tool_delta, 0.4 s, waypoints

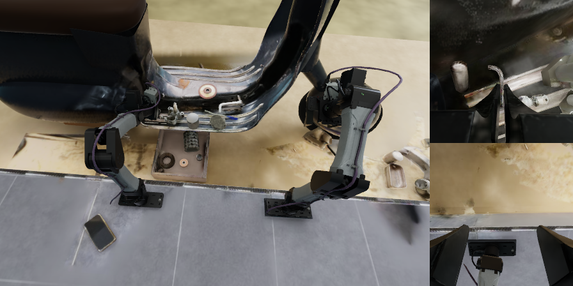R 408 635 441, 4 89 45, 100 -1 -7, 87. L -294 838 649, 32 60 73, 92 -2 -39, 4. Camera 866, 1 87 49, 100 -1 0

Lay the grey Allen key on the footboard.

R500500500 L500501494499500501515
